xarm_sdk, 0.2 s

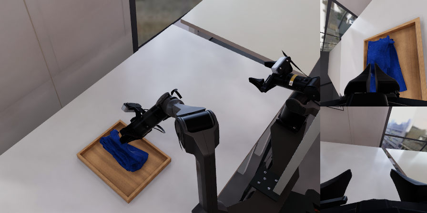R 176 -314 162, 95 -10 -29, -7 -99 13, 99. L 405 221 85, 43 59 -68, -2 -75 -67, 9. Camera -105 644 1018, 42 -51 -75, -78 -63 0
right.set_servo_cartesian([176.3, -314.1, 162.1, 156.6, -71.7, 18.3])
right.set_gripper_position(850)
left.set_servo_cartesian([405.2, 220.7, 84.6, -135.6, -17.9, -18.5])
left.set_gripper_position(80)

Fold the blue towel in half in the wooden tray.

left.set_servo_cartesian([405.2, 210.2, 75.8, -134.4, -16.8, -19.2])
left.set_gripper_position(0)
